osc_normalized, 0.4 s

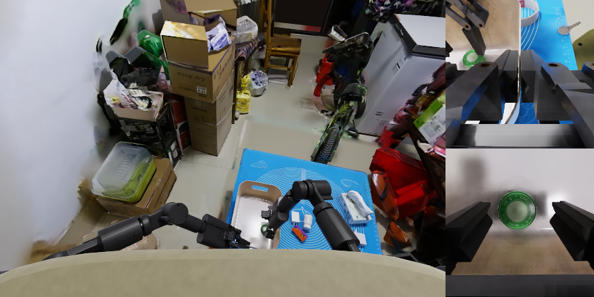R 451 -190 46, 3 14 -99, 97 -23 0, 58. L 356 -84 113, -10 -76 -64, -97 22 -11, 2. Base. Camera 121 0 969, 64 0 -77, 0 -100 0

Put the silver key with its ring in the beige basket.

[0.004, 0.002, 0.083, 0.000, 0.000, 0.000, -0.52, 0.000, 0.000, 0.000, 0.000, 0.000, 0.000, 1.00, 0.000, 0.000, 0.000]
